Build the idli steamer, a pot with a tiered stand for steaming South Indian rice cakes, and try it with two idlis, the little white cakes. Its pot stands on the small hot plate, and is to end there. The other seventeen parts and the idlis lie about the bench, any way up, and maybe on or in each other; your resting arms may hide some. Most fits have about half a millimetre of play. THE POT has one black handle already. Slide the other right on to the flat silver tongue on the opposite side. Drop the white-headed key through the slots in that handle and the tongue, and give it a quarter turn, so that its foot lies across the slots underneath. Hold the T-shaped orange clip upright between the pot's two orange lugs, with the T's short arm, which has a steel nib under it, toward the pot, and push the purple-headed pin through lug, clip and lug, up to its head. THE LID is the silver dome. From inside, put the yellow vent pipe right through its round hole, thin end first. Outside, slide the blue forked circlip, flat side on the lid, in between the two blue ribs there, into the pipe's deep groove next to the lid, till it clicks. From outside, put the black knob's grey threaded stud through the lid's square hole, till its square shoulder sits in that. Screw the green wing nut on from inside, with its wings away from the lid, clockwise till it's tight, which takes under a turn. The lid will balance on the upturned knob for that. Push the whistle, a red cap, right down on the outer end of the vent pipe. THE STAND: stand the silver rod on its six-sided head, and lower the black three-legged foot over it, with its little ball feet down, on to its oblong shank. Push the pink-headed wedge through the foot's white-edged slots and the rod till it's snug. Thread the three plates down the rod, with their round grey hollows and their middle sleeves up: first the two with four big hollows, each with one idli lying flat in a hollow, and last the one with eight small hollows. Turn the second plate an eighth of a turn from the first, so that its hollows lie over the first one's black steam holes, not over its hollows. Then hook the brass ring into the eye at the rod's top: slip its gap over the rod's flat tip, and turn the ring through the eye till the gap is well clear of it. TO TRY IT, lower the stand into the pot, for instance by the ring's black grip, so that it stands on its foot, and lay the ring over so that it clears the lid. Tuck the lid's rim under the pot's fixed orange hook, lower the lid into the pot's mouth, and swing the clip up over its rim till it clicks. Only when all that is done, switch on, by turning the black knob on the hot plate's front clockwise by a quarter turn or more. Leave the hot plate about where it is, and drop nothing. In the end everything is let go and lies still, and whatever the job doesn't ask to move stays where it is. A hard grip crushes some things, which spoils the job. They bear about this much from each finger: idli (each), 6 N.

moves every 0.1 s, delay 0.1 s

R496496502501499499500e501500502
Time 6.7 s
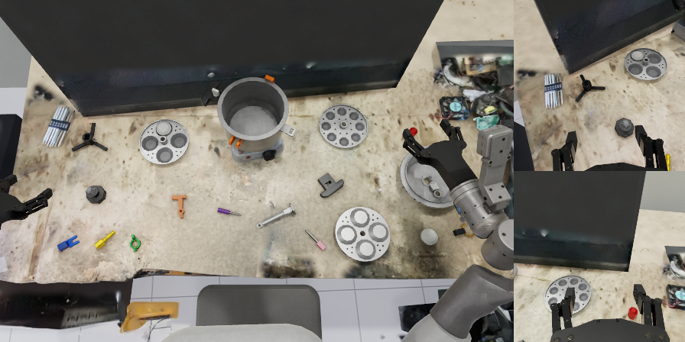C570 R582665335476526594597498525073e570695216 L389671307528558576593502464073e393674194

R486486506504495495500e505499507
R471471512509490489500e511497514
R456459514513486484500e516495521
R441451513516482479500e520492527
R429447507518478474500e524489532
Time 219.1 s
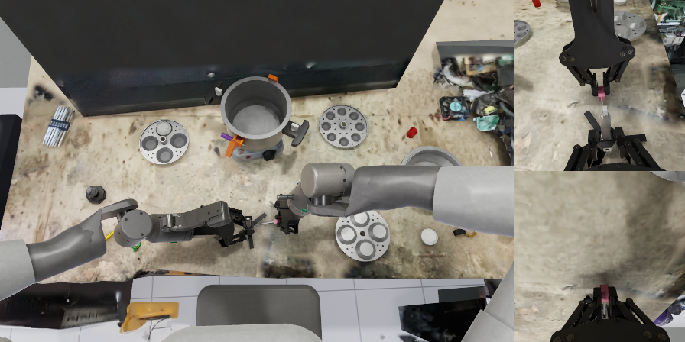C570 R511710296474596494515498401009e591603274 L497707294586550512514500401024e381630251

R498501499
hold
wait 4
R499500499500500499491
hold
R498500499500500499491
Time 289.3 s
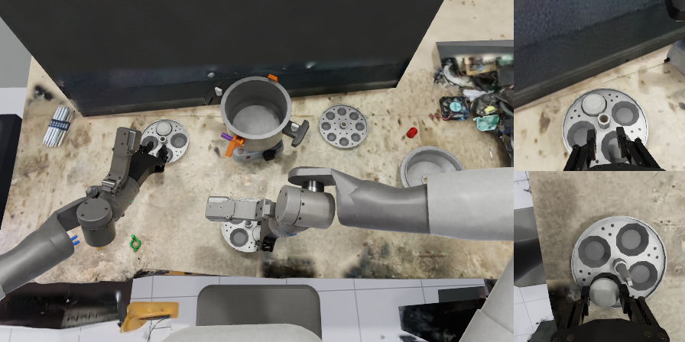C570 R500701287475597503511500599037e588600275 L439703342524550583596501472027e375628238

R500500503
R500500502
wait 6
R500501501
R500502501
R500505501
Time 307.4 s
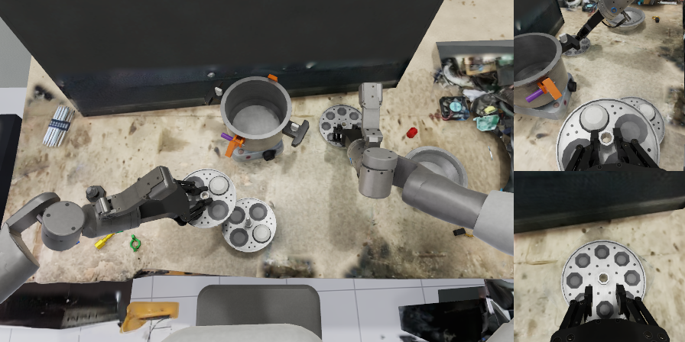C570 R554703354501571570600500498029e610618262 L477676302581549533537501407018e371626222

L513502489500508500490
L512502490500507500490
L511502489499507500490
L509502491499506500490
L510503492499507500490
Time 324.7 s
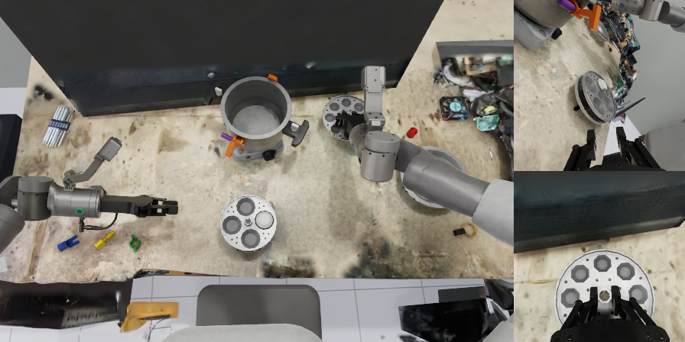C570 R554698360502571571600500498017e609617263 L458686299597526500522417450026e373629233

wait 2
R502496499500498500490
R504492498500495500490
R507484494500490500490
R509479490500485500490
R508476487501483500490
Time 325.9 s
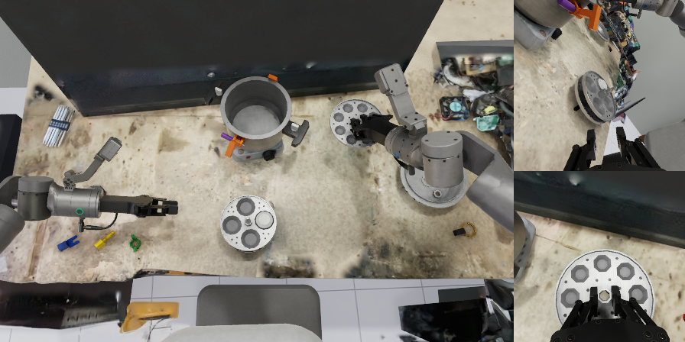C570 R554682346468570564589499545017e621613243 L458686299597526500522417450026e373629233

R482489471500483500490
R480491471500483500490
R486495480500489500490
R485496481500490500490
R480497475500486500490
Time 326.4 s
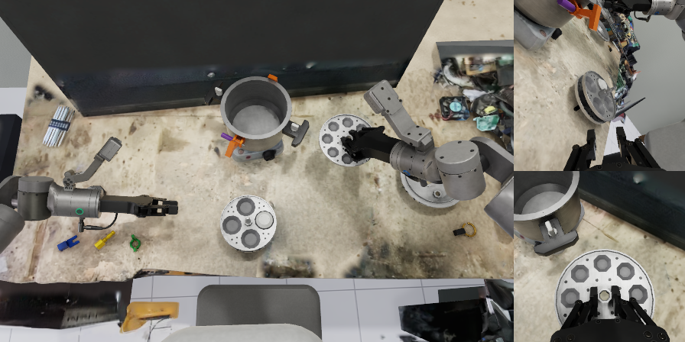C570 R545678333453570554575499566017e624614236 L458686299597526500522417450026e373629233

R482497478500488500490
R481499479499489500490
R477499475499487500490
R478500477500488500490
R477500478500488500490
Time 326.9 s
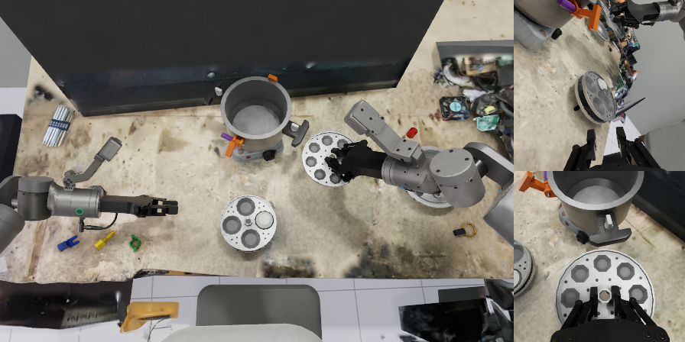C570 R534677322442570542558500581017e624614235 L458686299597526500522417450026e373629233

R474501476500486500490
R475502477500487500490
R475503477500487499490
R473504476500486499490
R474504478499487500490
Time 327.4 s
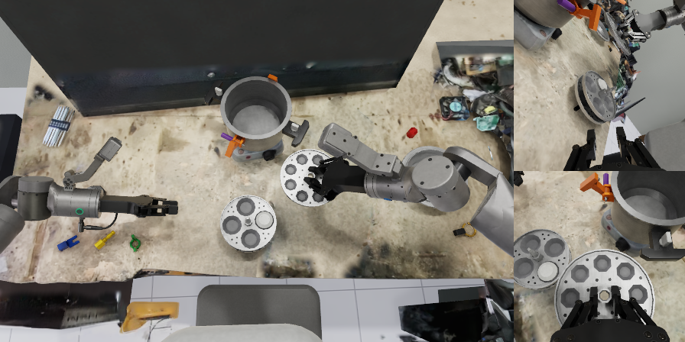C570 R522677310434570528538499593017e623612239 L458686299597526500522417450026e373629233

R474506479499487500490
R472507479500486499490e491499521
R475506482500488499490e491500519
R474506482499487500490
R471507481500485500490
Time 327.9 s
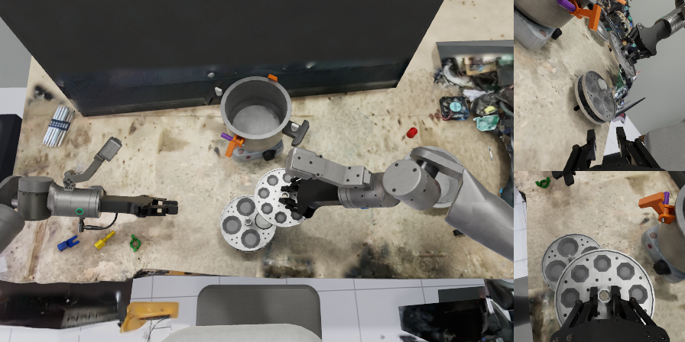C570 R508679300430570512516499599017e618610248 L458686299597526500522417450026e373629233

R478506488500488500490
R481507492500490499490
R483507495500490499490
R483506494500490500490
R487505497500493500490
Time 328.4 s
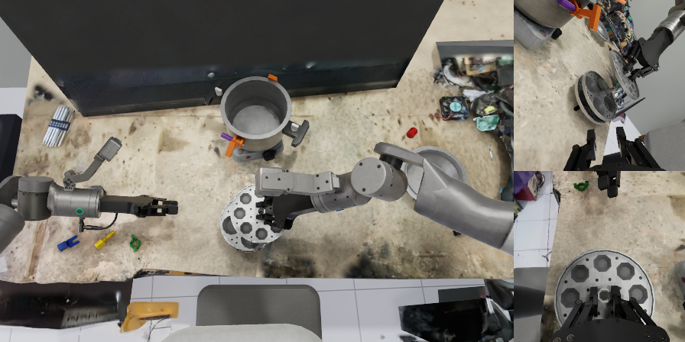C570 R497681294429570497495499600017e611608258 L458686299597526500522417450026e373629233

R493504499500496499490
R495505500500497499490
R494505500500497500490
R494505500500497500490
R495505501500497500490
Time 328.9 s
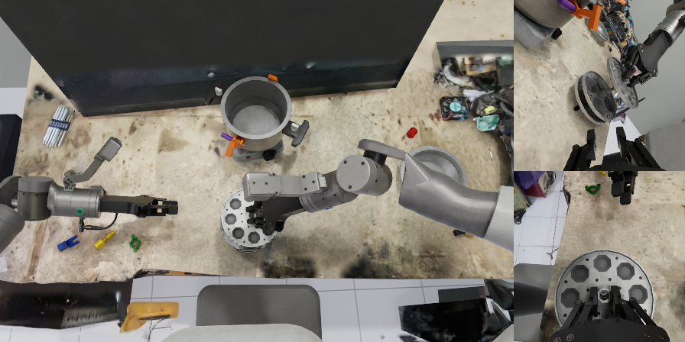C570 R494683293429570493489499599017e608608263 L458686299597526500522417450026e373629233

R495505501500497500490
R496504501
R498504501500498499490
R499505502
R500504502
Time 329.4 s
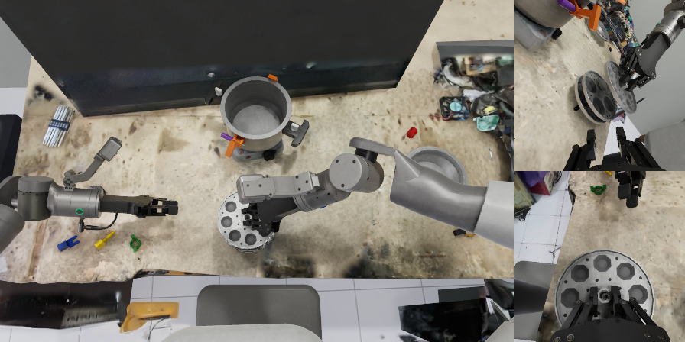C570 R492685292430570490484499599017e605608265 L458686299597526500522417450026e373629233

R501503502
R501502502
R501502502
R501502502
R501502502
R501502502
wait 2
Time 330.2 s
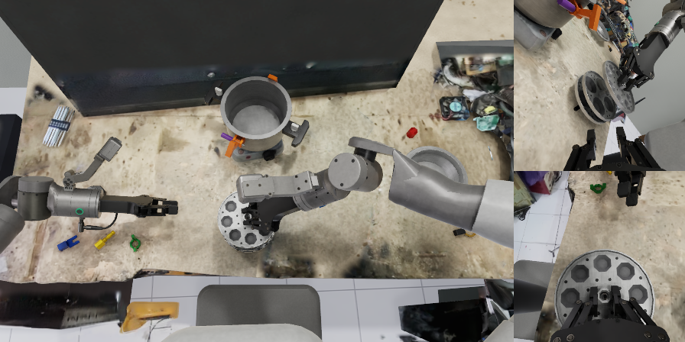C570 R492685293430571490485499599017e605609265 L458686299597526500522417450026e373629233

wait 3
R500501500
R500503500
R500504500
R500505500
R500506501
R500506501
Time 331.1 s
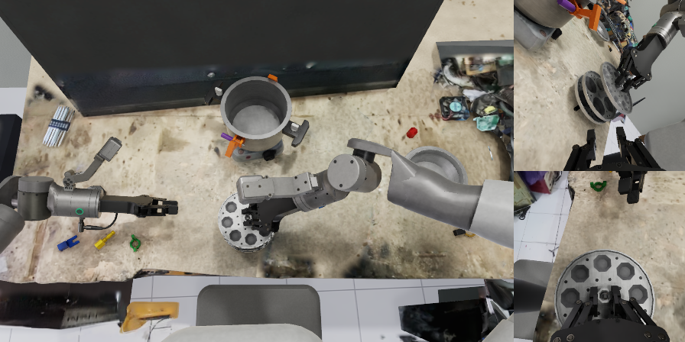C570 R492687293430571490484499599017e605609266 L458686299597526500522417450026e373629233

R500505501
R500504501
R500503501
hold
hold
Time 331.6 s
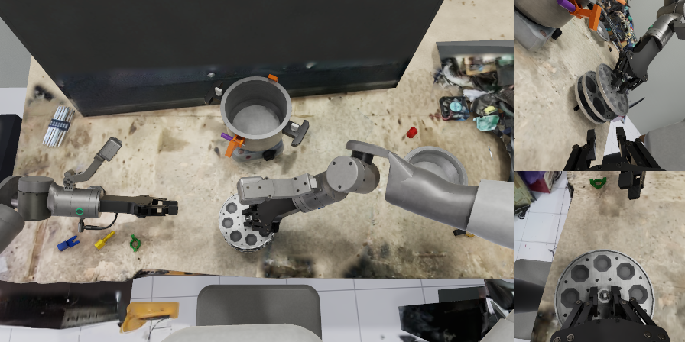C570 R492689293430571489484499599017e604610266 L458686299597526500522417450026e373629233

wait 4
R500501500
hold
R500504500
R500506500
R500505499
R500505500
R500506500
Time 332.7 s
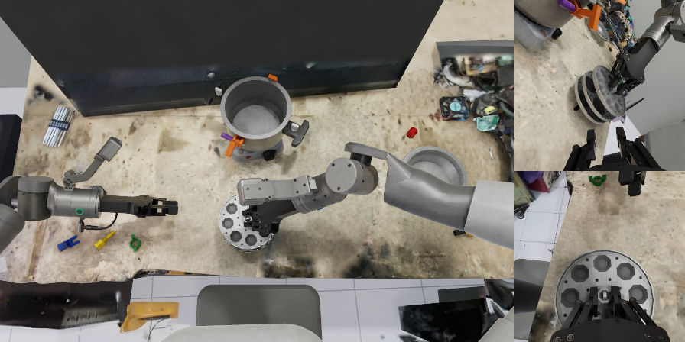C570 R492691293430571490485499599017e604611267 L458686299597526500522417450026e373629233

R500505500
R500503500
R500502500
hold
hold
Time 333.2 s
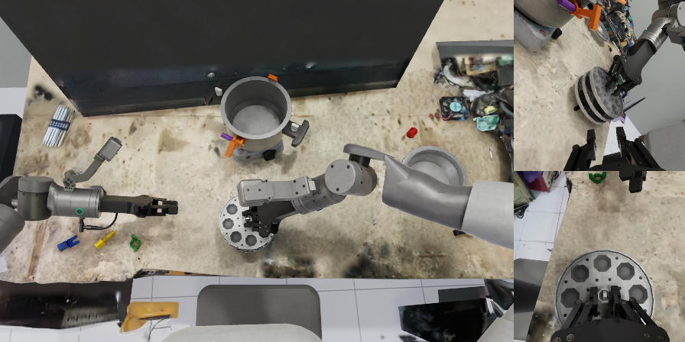C570 R492693293430571490485499599017e604612267 L458686299597526500522417450026e373629233

hold
hold
R500501500500500500514
R500500500500500500509
R500500500500500500507
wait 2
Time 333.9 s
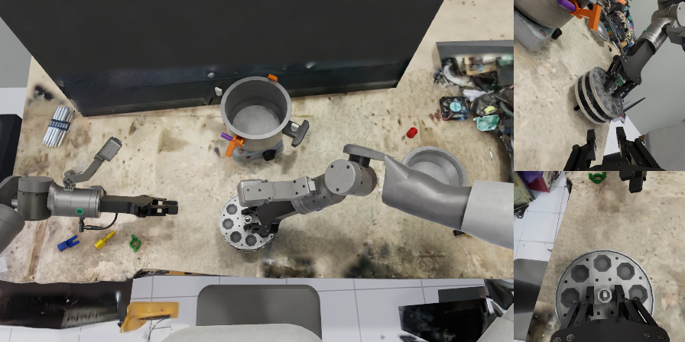C570 R492693293430571490485499599026e604611267 L458686299597526500522417450026e373629233

hold
R503498500
R505495501
R510490502
R513487501
R511489500
R507491499
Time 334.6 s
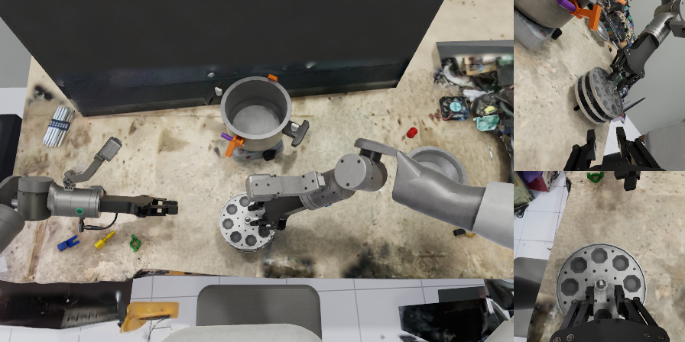C570 R497689295430571490485499599026e606610264 L458686299597526500522417450026e373629233

R503495498
R501498497
R500500496
R500500497
R500499497
R500499497
R500500497
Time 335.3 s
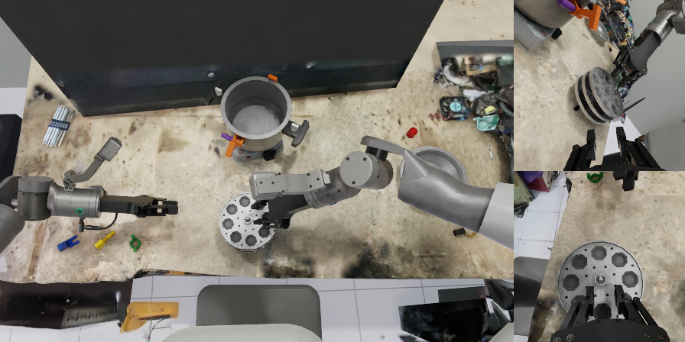C570 R497688294430571490485499599026e608609263 L458686299597526500522417450026e373629233

hold
hold
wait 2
R500499500e500501500
R499498500500499502500e503506499
R499496499500499504500e506512496
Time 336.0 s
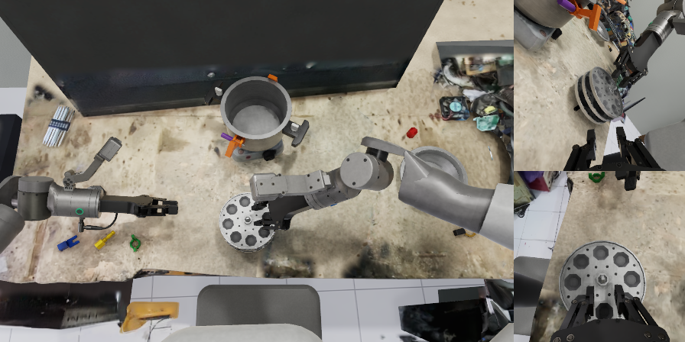C570 R497687293429570489484499599026e609611262 L458686299597526500522417450026e373629233

R500496500500500505500e510518493
R503495502500500506500e513523489
R507495503501501507500e515527485
R514496507502503507500e518529479
R521499509502504506500e518529474
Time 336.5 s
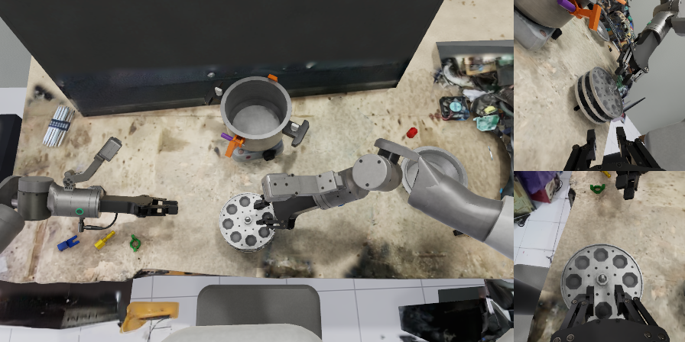C570 R501685295423563492485494599026e615621255 L458686299597526500522417450026e373629233

R530503510503505504500e518527469
R540509511503506501500e518522464
R550513510504507497500e517517461
R560518509504508493500e516510458
R569521505503508490500e514503456
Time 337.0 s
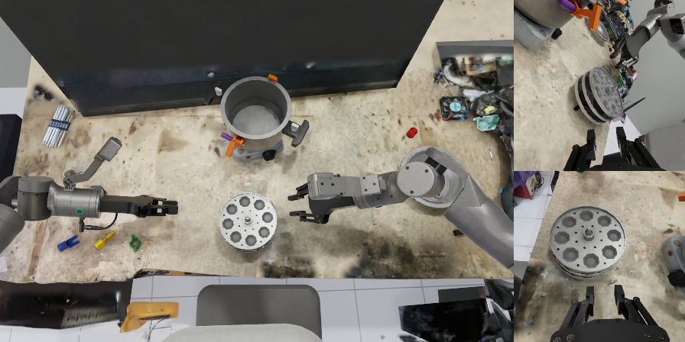C570 R523690300424565504494487599026e623630238 L458686299597526500522417450026e373629233

R576523500503507486500e511495457
R582523495502506482500e509487460
R586520490501504479500e506479463
R586515487500502477500e503474469
R584508485500501475500e501470475
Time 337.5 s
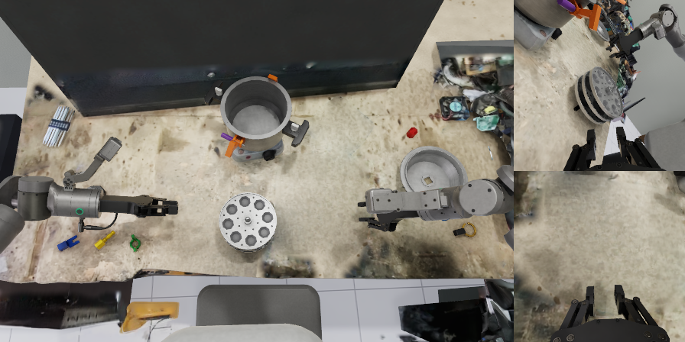C570 R565701297451586511496485599026e628623219 L458686299597526500522417450026e373629233

R580501486499500475500e499466481
R573497484497497475500e496463489
R568494483496495475500e495464496
R558489487496495477500e494467499
R547485492496495480500e493472504
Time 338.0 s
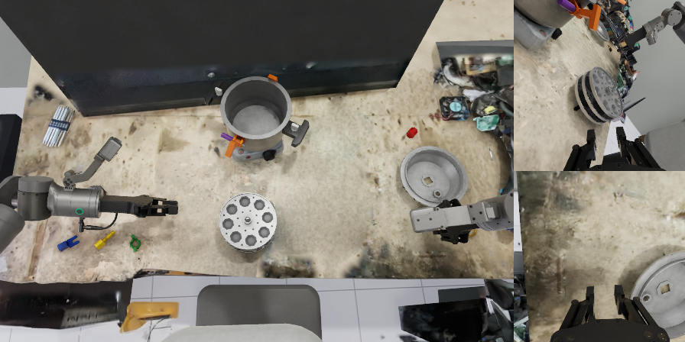C570 R602698290493599508485491598026e626608213 L458686299597526500522417450026e373629233

R536485496496495483500e494477506
R527487498497495486500e494482507
R519490500498496490500e496487505
R511494500499498494500e497492503
R504498500e499497501
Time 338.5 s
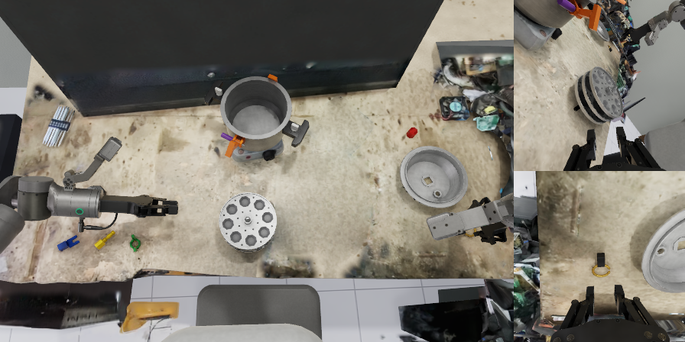C570 R614692289514599504477500597026e624599215 L458686299597526500522417450026e373629233

hold
hold
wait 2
R500505500
R500510500
R499515500
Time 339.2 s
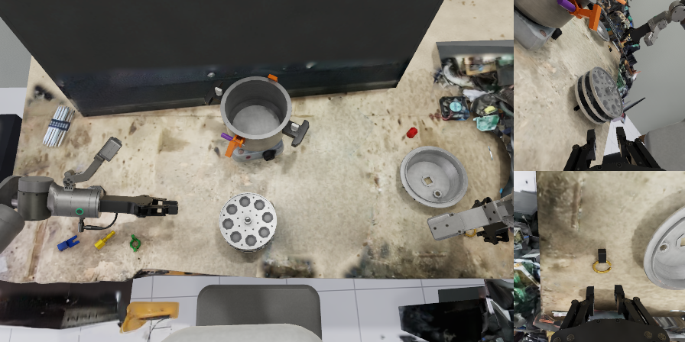C570 R615694289515599504476500597026e624599216 L458686299597526500522417450026e373629233

R499516500e500500507
R499515499e499498507
R501511499
R501509500
R500506501
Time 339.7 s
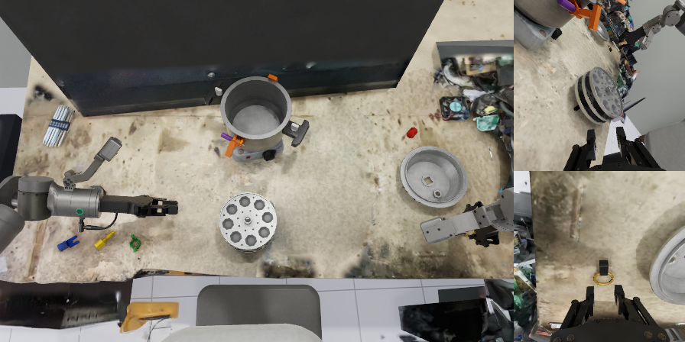C570 R614700289515599503476501597026e624600218 L458686299597526500522417450026e373629233

R501505501
R501505502
R501506502
R502507502e499499504
R502505502e499496504
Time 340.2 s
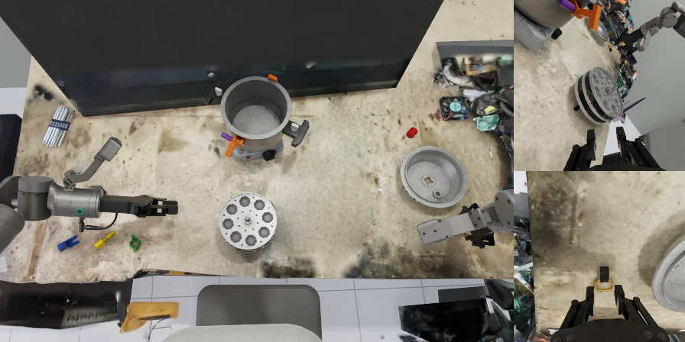C570 R614703289515599504476500597026e625601218 L458686299597526500522417450026e373629233

R503501500
R503499501
R503499502
R502500502
R502500502
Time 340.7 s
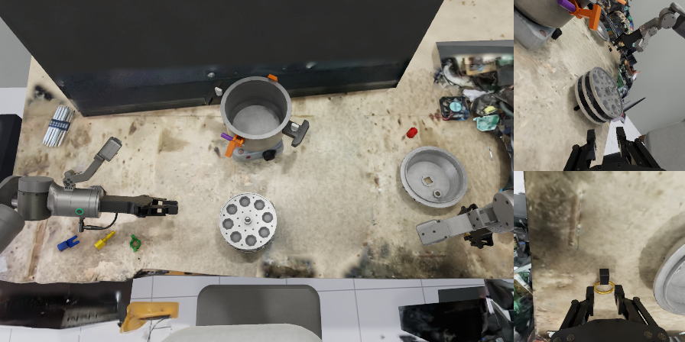C570 R614704289515599503476500597026e624601219 L458686299597526500522417450026e373629233

hold
hold
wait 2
R500503500500500501494
R501505500500500502494
R502510500
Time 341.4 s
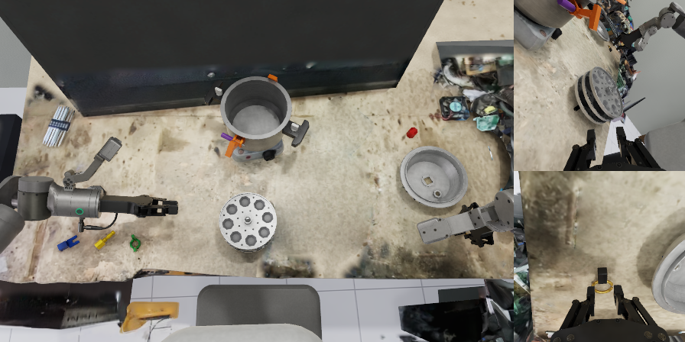C570 R615704289514599504476500597021e625602219 L458686299597526500522417450026e373629233

R502512500499501502500
R502511500
R502508500
R502507500
R501507500
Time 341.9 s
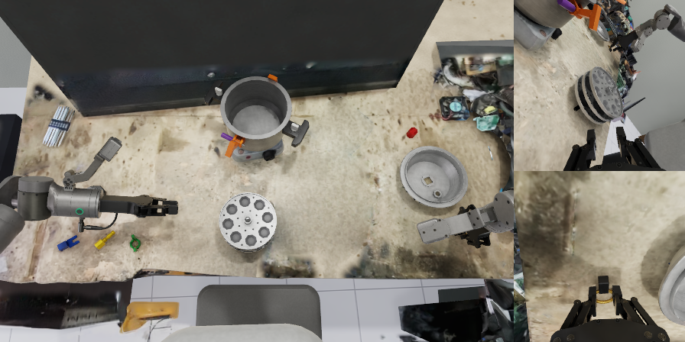C570 R615709289512599503477500597020e625605220 L458686299597526500522417450026e373629233

R501507500e499499503
R501505500e499496504
R503503499
R502504500
R501502500
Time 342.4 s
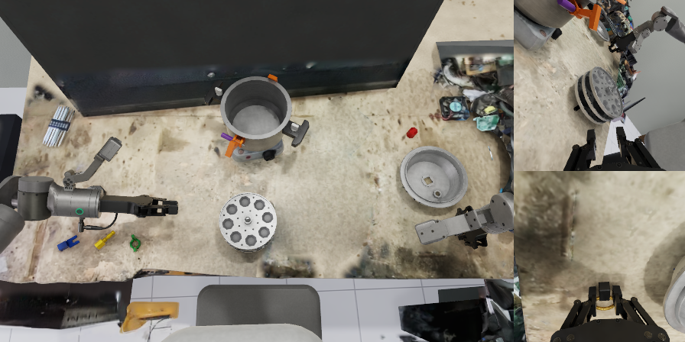C570 R615712290512599503477500597020e626606221 L458686299597526500522417450026e373629233

R501501500
hold
hold
hold
R501500500500500500480
R501500500500500500480
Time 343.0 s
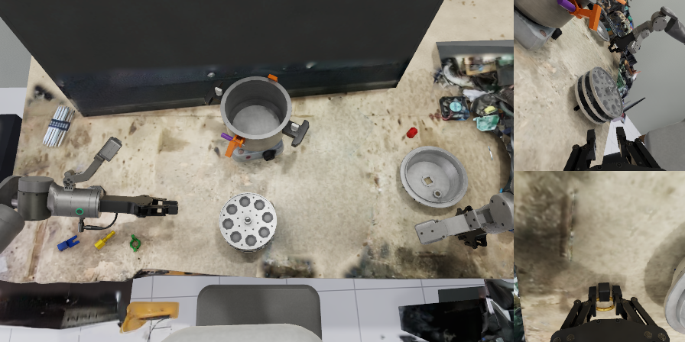C570 R616712290512599503477500597013e626606221 L458686299597526500522417450026e373629233

R500500500500500500488
R500500500500500500488
R500500500500500500488
R500497500
R500494500
R500489500
R499485499
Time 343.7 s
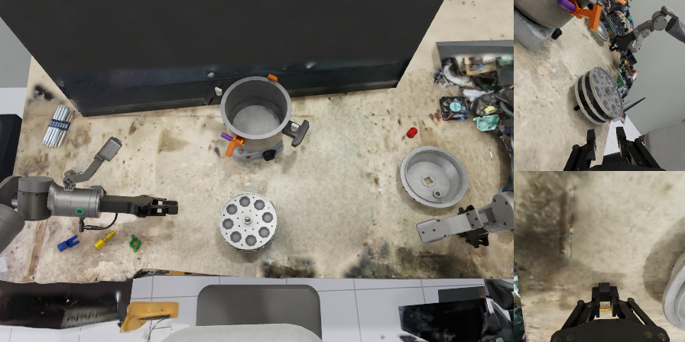C570 R616710290512599503478500597013e625605221 L458686299597526500522417450026e373629233

R498486499
R498490499
R498495499
R497499498
R497500498
